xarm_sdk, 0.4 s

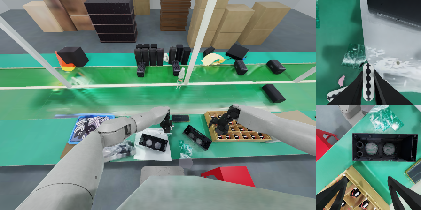R 400 -357 177, -26 22 -94, 64 77 0, 75. L 457 -19 13, -40 -6 -91, -5 100 -4, 20. Base. Head 0 58. Camera 161 59 904, 54 0 -84, 0 -100 0
right.set_servo_cartesian([400.4, -357.2, 176.7, 179.7, -20.1, 140.0])
right.set_gripper_position(710)
left.set_servo_cartesian([456.9, -19.4, 13.3, -177.2, -23.8, -178.0])
left.set_gripper_position(185)
base.move(0.0, 0.0, 0.0)
head.move(0.0, 57.7)

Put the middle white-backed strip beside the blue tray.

right.set_servo_cartesian([400.6, -356.9, 176.9, 179.7, -20.1, 140.0])
right.set_gripper_position(724)
left.set_servo_cartesian([443.7, -20.4, 37.1, -177.4, -24.6, -178.5])
left.set_gripper_position(0)
